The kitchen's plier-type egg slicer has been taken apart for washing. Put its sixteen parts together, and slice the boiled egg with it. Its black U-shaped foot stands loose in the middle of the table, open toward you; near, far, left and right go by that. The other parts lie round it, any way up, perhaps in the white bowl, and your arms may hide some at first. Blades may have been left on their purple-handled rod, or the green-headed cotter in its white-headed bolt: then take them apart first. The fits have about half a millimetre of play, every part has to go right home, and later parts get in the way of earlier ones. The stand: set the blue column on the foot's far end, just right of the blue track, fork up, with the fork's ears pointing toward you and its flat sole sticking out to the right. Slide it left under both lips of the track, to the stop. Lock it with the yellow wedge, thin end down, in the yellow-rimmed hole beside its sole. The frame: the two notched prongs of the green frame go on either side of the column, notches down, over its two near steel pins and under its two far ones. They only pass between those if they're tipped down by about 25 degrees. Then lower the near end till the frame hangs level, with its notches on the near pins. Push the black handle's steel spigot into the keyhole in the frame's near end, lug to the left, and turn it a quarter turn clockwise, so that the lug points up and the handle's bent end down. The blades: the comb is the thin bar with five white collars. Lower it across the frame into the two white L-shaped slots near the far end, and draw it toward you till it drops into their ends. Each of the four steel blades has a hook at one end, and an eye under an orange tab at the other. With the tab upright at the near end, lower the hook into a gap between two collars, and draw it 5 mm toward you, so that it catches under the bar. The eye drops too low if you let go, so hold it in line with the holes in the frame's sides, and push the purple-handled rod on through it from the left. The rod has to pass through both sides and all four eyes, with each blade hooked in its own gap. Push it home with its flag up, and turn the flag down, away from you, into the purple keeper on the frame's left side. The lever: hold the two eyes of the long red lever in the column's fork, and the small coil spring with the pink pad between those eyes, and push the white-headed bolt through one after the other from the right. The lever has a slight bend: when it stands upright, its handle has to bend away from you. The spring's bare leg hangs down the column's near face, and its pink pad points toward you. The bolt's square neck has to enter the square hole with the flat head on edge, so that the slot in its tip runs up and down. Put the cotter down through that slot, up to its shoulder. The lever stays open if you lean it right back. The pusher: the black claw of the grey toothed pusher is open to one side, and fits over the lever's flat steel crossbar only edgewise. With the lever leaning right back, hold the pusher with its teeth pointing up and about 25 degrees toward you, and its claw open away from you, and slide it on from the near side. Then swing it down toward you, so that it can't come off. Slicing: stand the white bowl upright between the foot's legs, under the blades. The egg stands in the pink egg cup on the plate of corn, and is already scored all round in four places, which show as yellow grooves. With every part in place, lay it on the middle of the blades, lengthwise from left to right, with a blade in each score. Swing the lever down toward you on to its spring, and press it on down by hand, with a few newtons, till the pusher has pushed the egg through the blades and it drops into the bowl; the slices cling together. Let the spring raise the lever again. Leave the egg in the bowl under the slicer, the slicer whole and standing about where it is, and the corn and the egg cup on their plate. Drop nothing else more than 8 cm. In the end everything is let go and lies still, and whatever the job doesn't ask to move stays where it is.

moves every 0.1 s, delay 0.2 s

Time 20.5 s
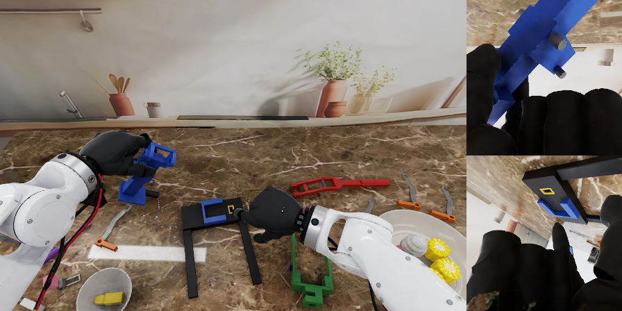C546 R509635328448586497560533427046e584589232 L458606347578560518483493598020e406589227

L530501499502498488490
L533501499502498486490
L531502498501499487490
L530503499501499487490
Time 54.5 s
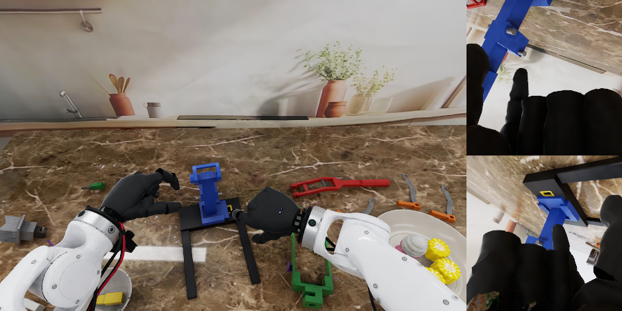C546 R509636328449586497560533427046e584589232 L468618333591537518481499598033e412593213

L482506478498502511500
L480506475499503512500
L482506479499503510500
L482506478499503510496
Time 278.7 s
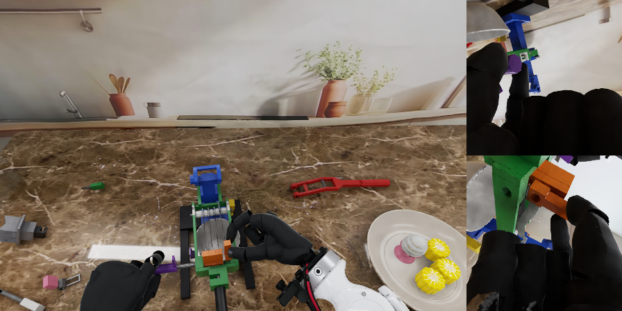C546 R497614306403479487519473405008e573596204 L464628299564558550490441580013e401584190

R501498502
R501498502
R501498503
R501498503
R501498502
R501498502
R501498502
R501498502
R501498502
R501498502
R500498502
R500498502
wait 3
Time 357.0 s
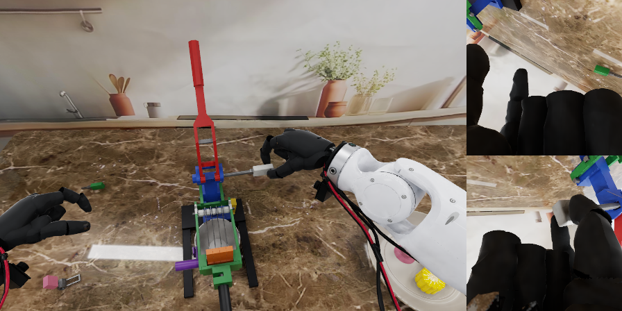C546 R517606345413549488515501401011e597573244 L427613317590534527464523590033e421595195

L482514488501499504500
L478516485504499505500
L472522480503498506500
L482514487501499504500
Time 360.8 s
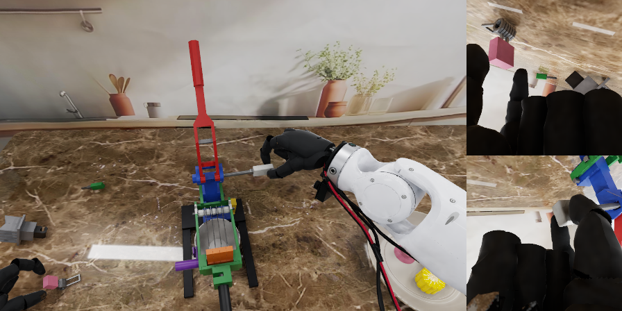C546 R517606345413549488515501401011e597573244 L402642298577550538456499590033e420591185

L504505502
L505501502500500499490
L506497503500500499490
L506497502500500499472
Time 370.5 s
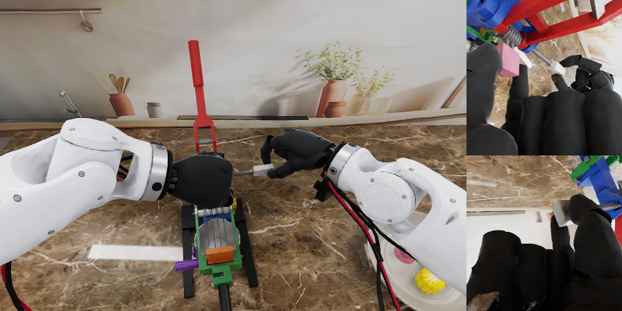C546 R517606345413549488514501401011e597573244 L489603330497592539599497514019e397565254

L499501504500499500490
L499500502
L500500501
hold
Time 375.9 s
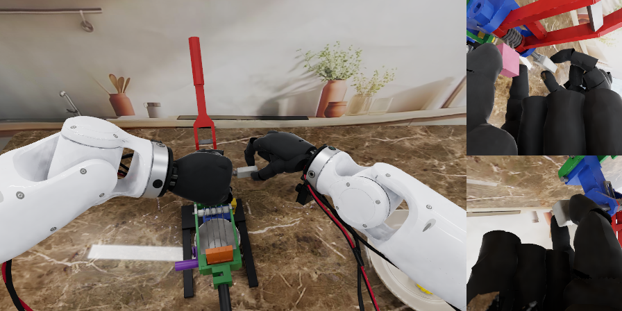C546 R508606344413548490513501401011e593576245 L489603331497592539599497515019e397565255

R500499499
R500498499
R500498499
R499498499
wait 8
L499500501
L499499501
hold
hold
hold
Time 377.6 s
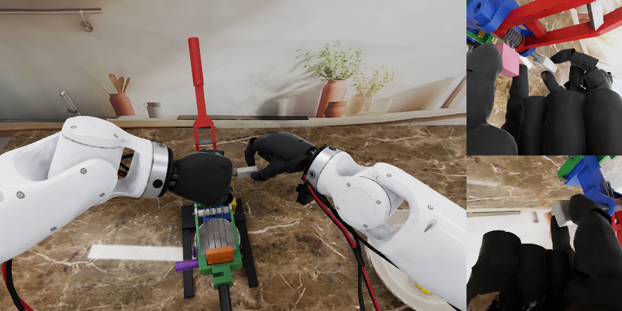C546 R508606343413548490513501401011e593576245 L489603331497592539599497515019e397565255

hold
R499500500
R497500500
R495500499
R495500499
R496501499
R496501499
R495501499
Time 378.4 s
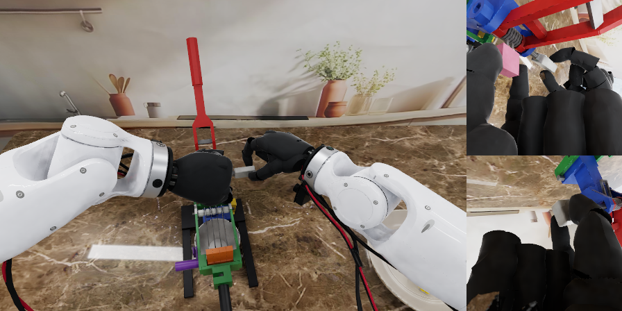C546 R507605343413548490513501401011e593576245 L489603331497592539599497515019e397565255

R495501499
R495501499
R496502499
R496502499500499501493
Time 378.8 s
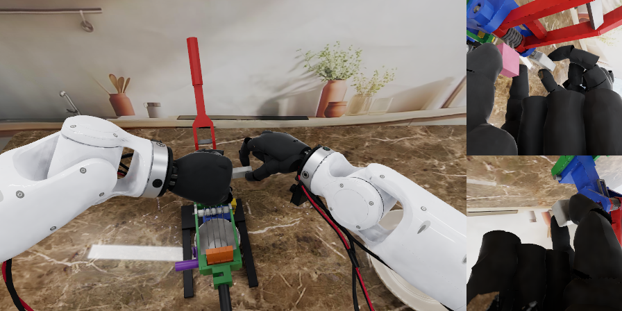C546 R505605343413548490513501401011e592576245 L489603331497592539599497515019e397565255

R496501499
R495502499
R495502499
R497502499
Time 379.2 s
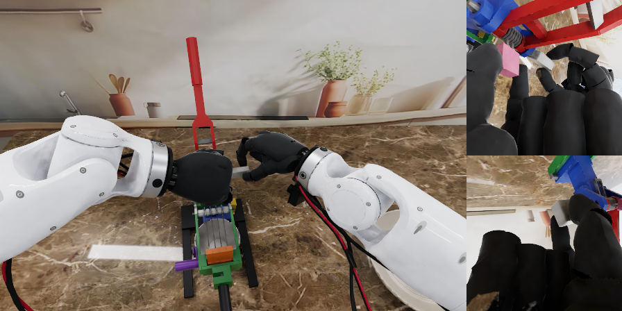C546 R503605343412547489513502401011e591577245 L489603331497592539599497515019e397565255

R499502499
hold
R500502500
R500502500
R500502500
R500502500
R500502500
R500502500
R501502500
R501502500
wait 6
R500501500
R498501499
R497501499
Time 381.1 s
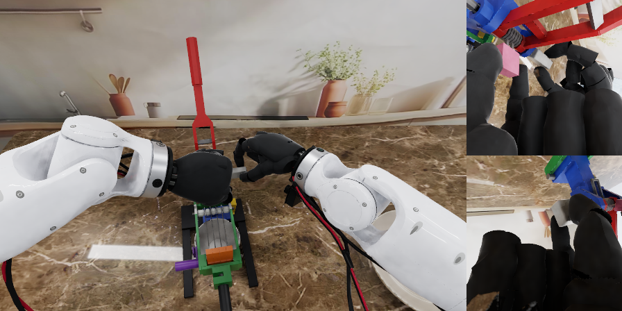C546 R502605342412547489514502401011e591577246 L489603331497592539599497515019e397565255

R496500499
R496500499
R496500499
R495499498
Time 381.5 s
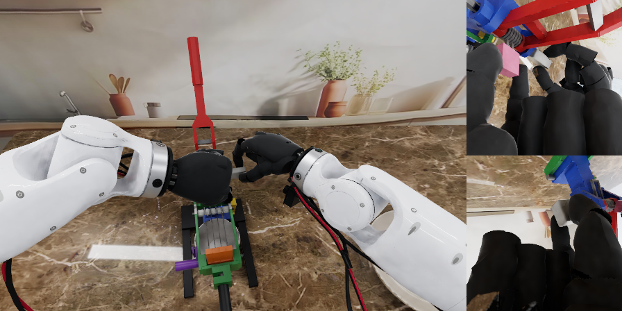C546 R502606342412547489513502401011e590577246 L489603331497592539599497515019e397565255

R495499497
R500500500
hold
hold
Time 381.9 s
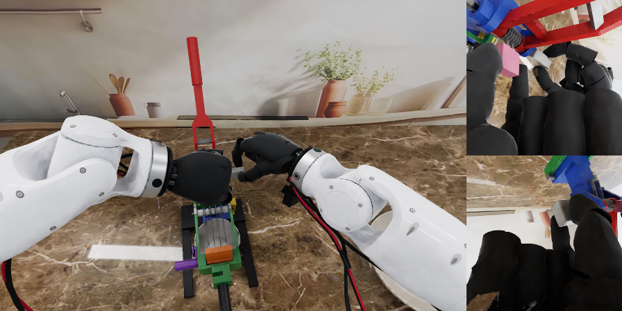C546 R501606342413547489513502401011e590577246 L489603331496592539599497515019e397565255

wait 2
R500499500
R500498499
R500498499
R500498499
R499498500
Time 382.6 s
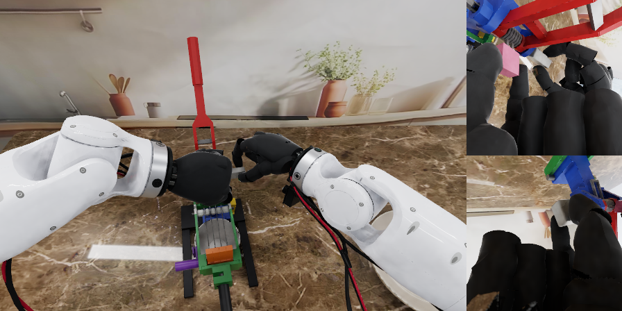C546 R501606342413547489513501401011e590577246 L489603331497592539599497515019e397565255

R499498500
R499498500
R499498500
R499498500
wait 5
R498499500
R497499500
R497499499
R497500499
R497500499
R497500499
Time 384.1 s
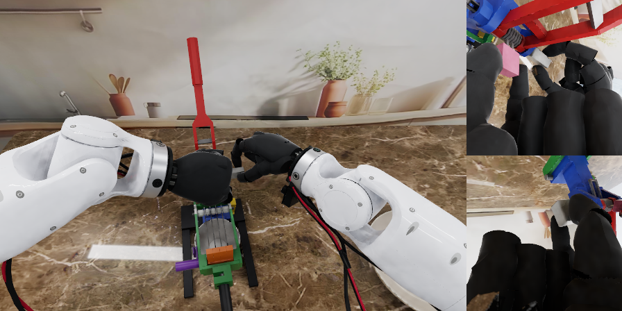C546 R501605342412547489513501401011e590578246 L489603331497592539599497515019e397565255

R497500500
R497500500
R498500499
hold
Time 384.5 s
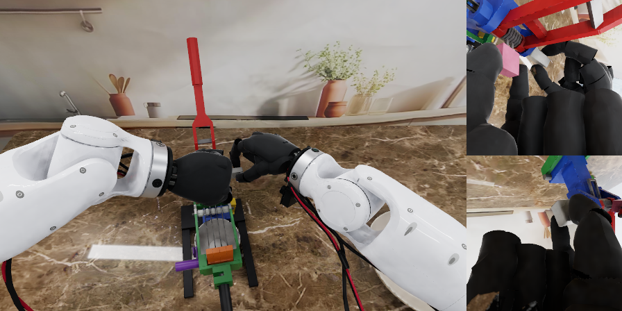C546 R500605342412547489513501401011e590578246 L489603331496592539599497515019e397565255

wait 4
R499500499500500499514
R499500499500500499509
R499500499500500500505
R502502501
R503503502
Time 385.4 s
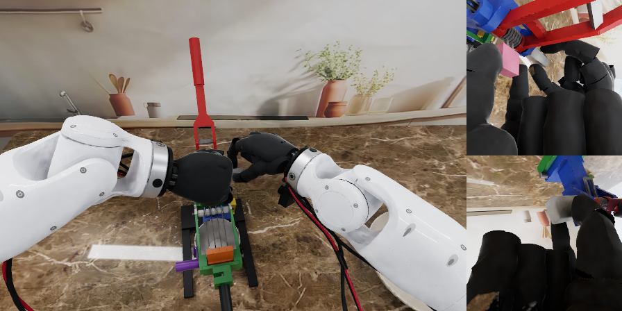C546 R499605342412547489513502401014e589578246 L489603331497592539599497515019e397565255

R503503502
R508505502500501499509 L500500500500500500514
R513506503500501499509 L500500500500500500511
R520504504499501499506 L499497503500500500518
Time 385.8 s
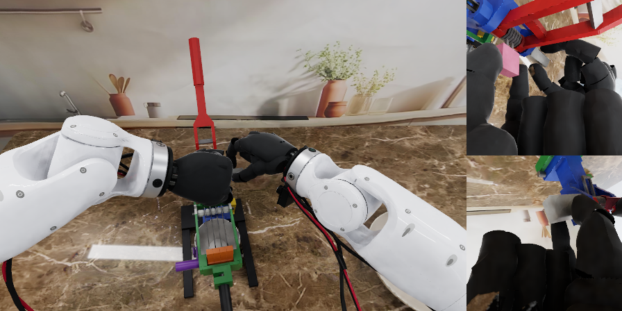C546 R498604341412547489514502401016e590578246 L489603331497592539599497515019e397565255

R524500505 L498495506500499500510
R528498506 L498489504500499500506
R528497506 L498487500
R526498506 L500486498e495490503
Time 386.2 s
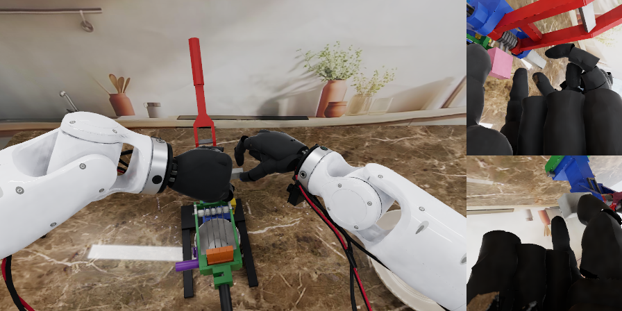C546 R504604342412546489514502401022e592577245 L489602332497592539599497516032e397564255

R516500504 L499492499e496490503
R509503503 L499492499
R505503502 L500491497
R505503502 L500489497
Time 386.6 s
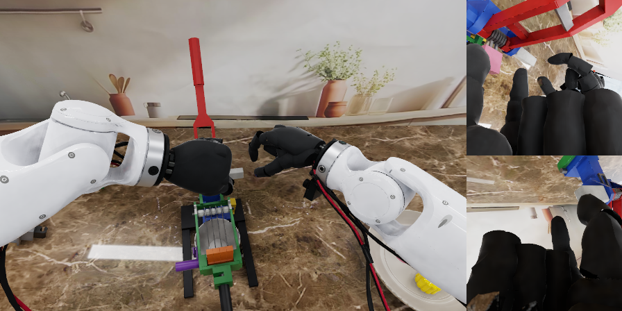C546 R511602343412547489514502401022e595575244 L489597332497592539599497516032e396562256

R505503502 L499490499
R505503502 L499492499
R505503502 L499492499e495490503
R504502501 L499492498e495488503
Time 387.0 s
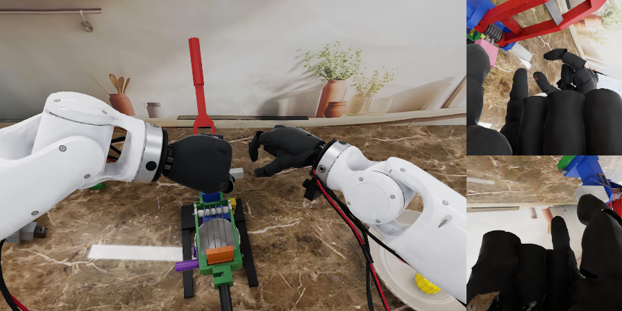C546 R511602343412547489514502401022e595575244 L489594331497592539599497516032e395561257

R503501501 L499494499
L500497498
hold
hold
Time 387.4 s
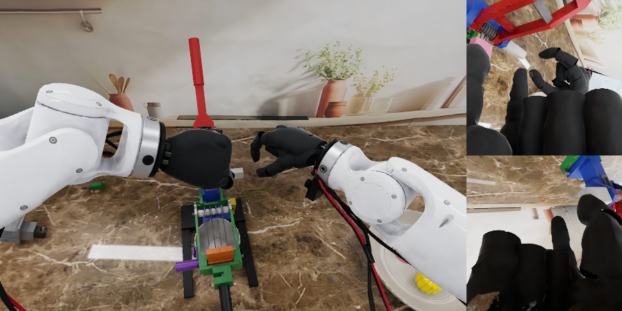C546 R512602344412547489513502401022e595575244 L489591330497592539599497516032e394558257

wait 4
L486482506499493499500
L473463512499485499500
L465460518501481499500
L465468517500481498500
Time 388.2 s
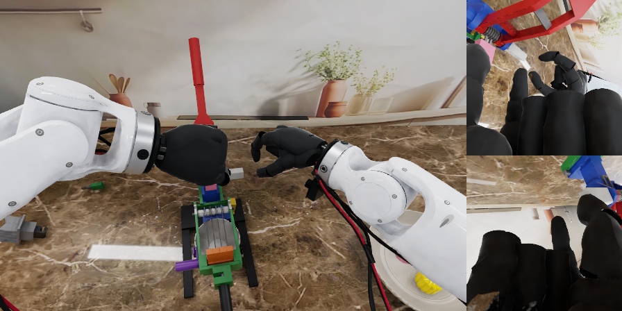C546 R512603344412547489513501401022e595575244 L485587331494593537597497523032e393557257

L465489515499482498500e486489491
L467504515500483499500e487490490
L475510509499488500500
L479513507498489499496
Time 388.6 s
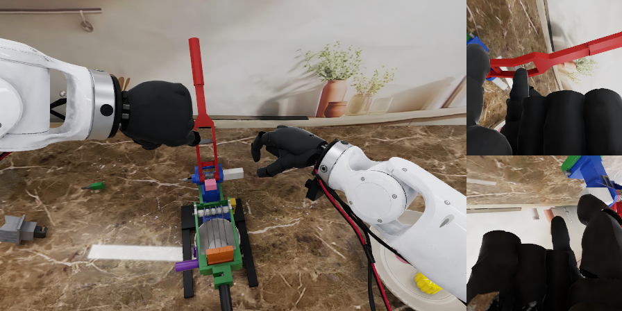C546 R512603344413547489513501401022e595575244 L471577338487593534587494548032e389554253

L474517510499487499500
L475516510499488500500
L474517511498487500500
L473517512498485498500
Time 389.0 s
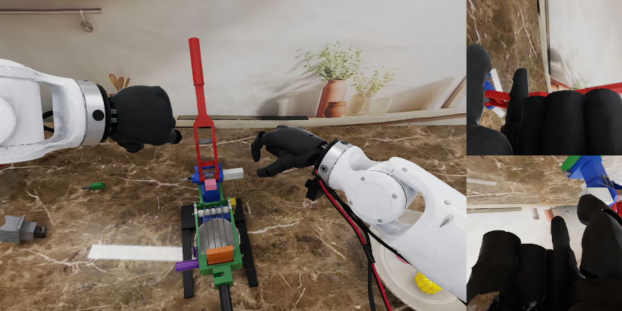C546 R512603344413547489513501401022e595575244 L461583342482594530578495563032e386554250

L474516510499487499500
L474516510499487499500
L472518512499486499500
L475517511498487499500
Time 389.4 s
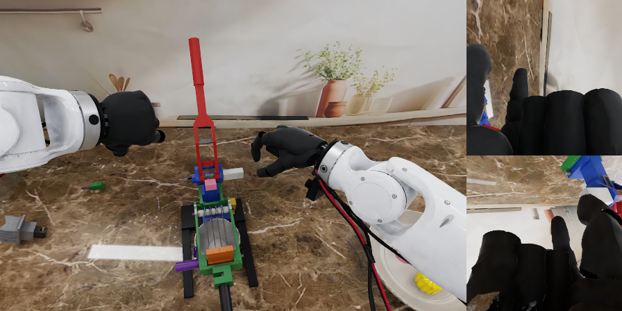C546 R512603344413547489513501401022e595575244 L451589346478594525564495576031e385556248

L475517511498487499500
L473517512499486499500
L475516510499487499500
L476516510499487499500
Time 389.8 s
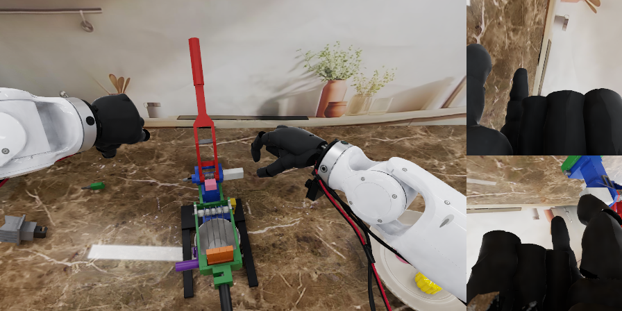C546 R512603344412547489513501401022e595575244 L440595351475595518548496587031e386558248

L473518512499485499500
L475517510498487499500
L476519510498488499500
L475521511499487499500
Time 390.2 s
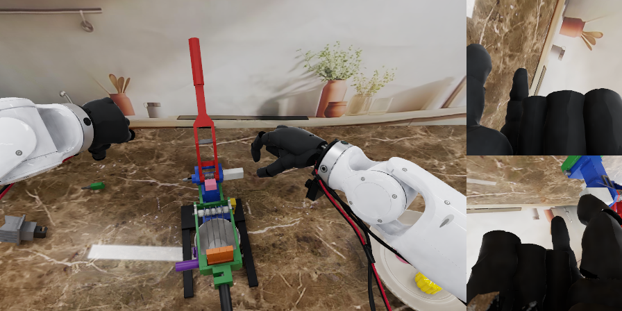C546 R512603344412547489513501401022e595575244 L430602355473596512531496595031e388560248

L474524510499487499500
L477527509499489499500
L480531508499490500500
L482534507498490500500
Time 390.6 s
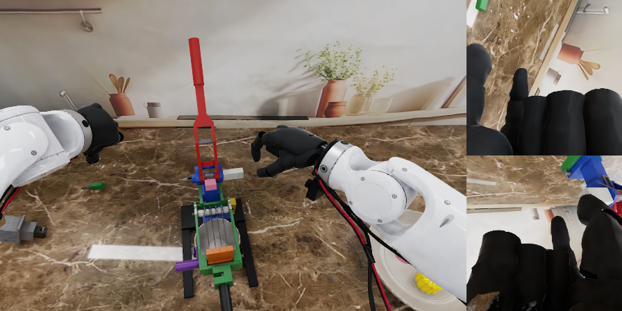C546 R512603344412547489513501401022e595575244 L421610360474596506514497599031e391563250

L489524503498494500500
L489524503499495500500
L487530505500493499500
L486536503499492499500
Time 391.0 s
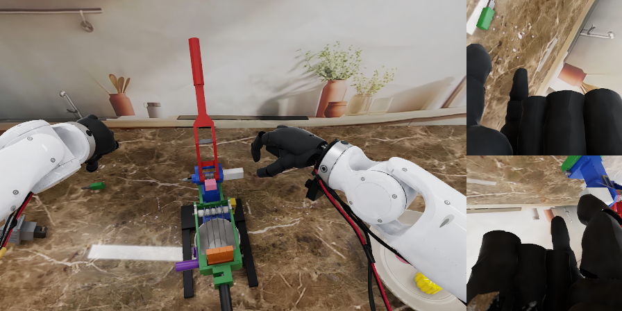C546 R512603344412547489513501401022e595575244 L415620363473596502503498600031e395566252

L489526502499495500500
L492521502499496500500
L492519502499496500500
L493518502499497500500
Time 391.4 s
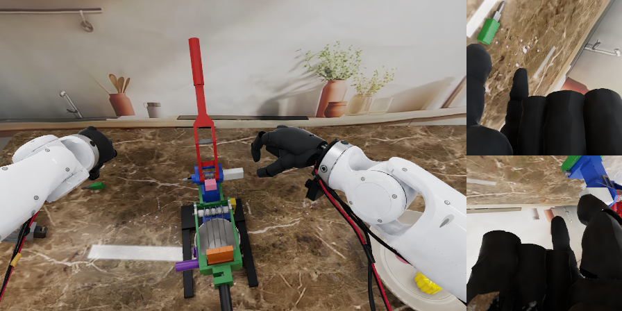C546 R512603344412547489513501401022e595575244 L410631364474597500494499600031e400569254

L494514502
L495512502500498501500
L496510501
L498508501499498500500
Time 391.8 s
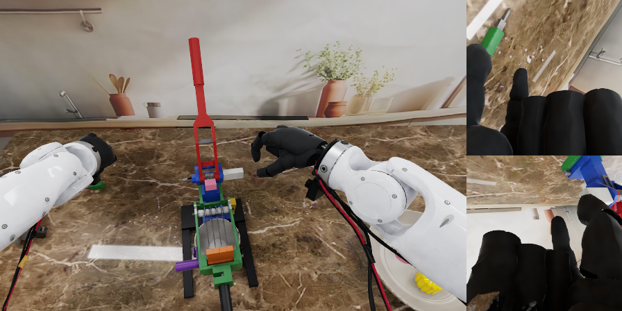C546 R512603344412547489513501401022e595575244 L408637365475597498491499600031e403570255

L497507501
L497507501
L497508501500498500500
L498506501
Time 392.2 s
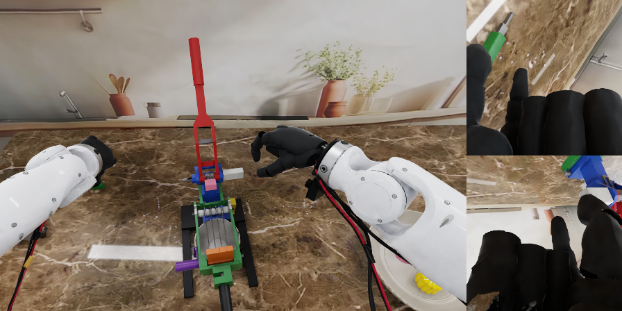C546 R512603344412547489513501401022e595575244 L407640366475597497488500599031e405571257

L500503500
hold
hold
hold
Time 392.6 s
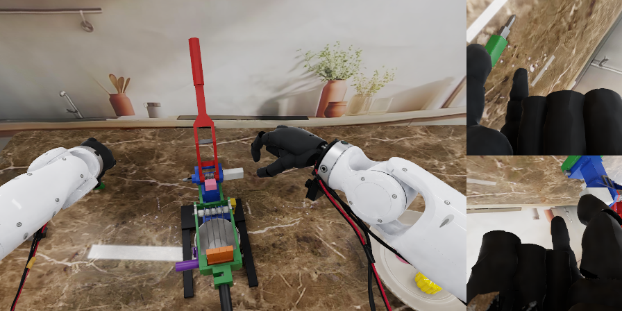C546 R512603344412547489513501401022e595575244 L406641366475597496487500599031e406571257

L498507500
L497511501
L496513500
L497507501
L498505500
L499506501
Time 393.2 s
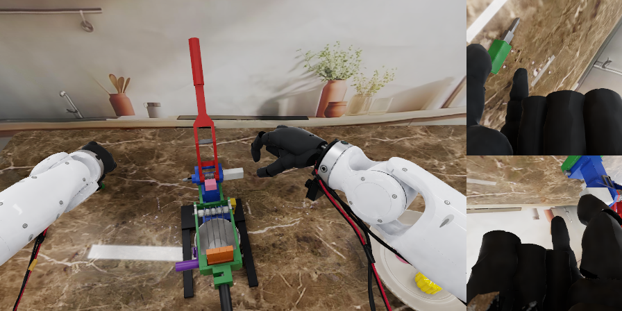C546 R512603344412547489513501401022e595575244 L405645366475597497487500599031e408572258

L499508500
L499508500
L499507500
L499505500
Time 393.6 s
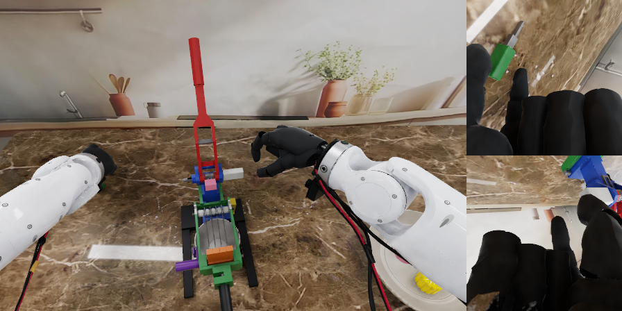C546 R512603344412547489513501401022e595575244 L405647366475597497487500599031e410572259

L499502500
hold
hold
hold
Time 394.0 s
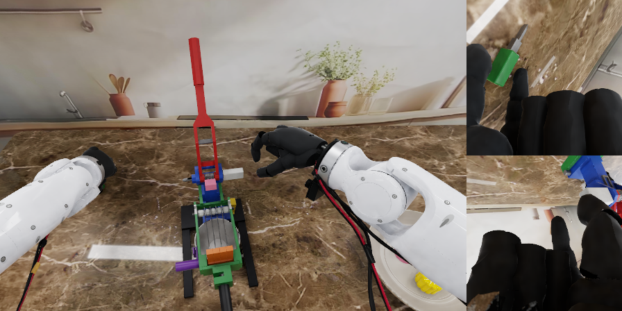C546 R512603344412547489513501401022e595575244 L404649366475597496487500599031e411572259

L500502501
L500504501
L499506500
L499506500
L499503499
L500500500
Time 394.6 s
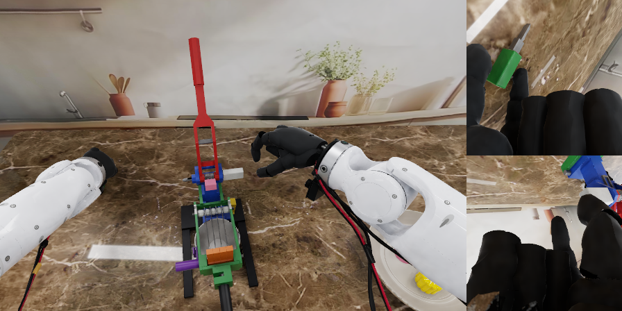C546 R512603344412547489513501401022e595575244 L404651366475597497487500599031e412573260

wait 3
L502502500500500500485
L504505499500500500485
L504504500500500500481
L502503500500500500487
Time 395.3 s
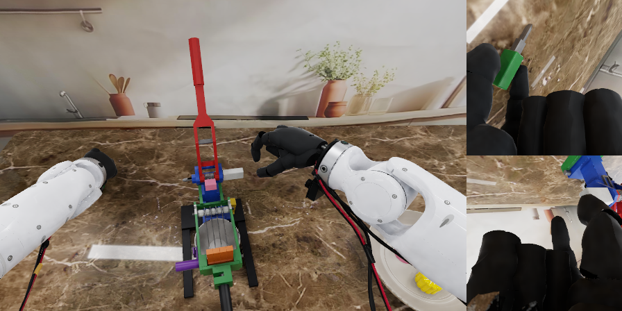C546 R512603344412547489513501401022e595575244 L405651366475597497487500599018e413573260

L500502500500500500494
L500502499500500500494
L500502499499500500494
L500502499
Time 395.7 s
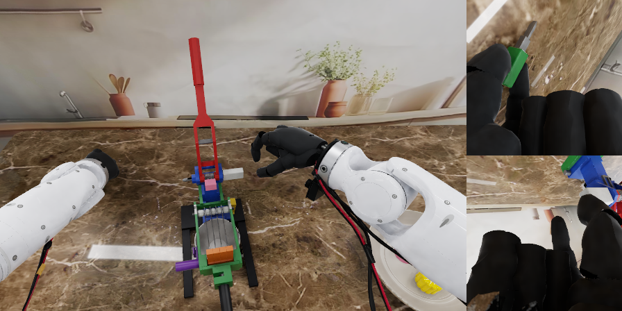C546 R512603344412547489513501401022e595575244 L406652367475597497487500599010e414573261

L500502498
L500502498
L500502498
L500502498
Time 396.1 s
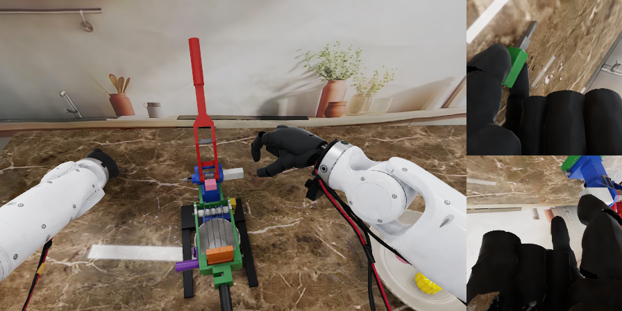C546 R512603344412547489513501401022e595575244 L406652367475597497487500599010e414573261

L500502498
L500502499
L500502499
L500502498
L500502498
L500502498
L500502498
L500502498
L500502498
L500502499
L500502499
L500501499
L501486499
L501471499
L515462497503500492494
L529462492503500484494
